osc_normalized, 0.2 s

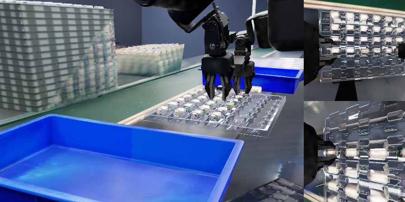R 161 -314 22, 0 -22 -98, 100 1 0, 24. L 160 37 76, 0 -22 -97, -100 0 0, 30. Camera -95 973 264, 44 -87 -21, -89 -45 0

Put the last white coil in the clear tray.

[-0.005, -0.002, 0.009, 0.001, 0.000, -0.006, 0.25, 0.000, 0.000, 0.000, 0.000, 0.000, 0.000, 0.45]
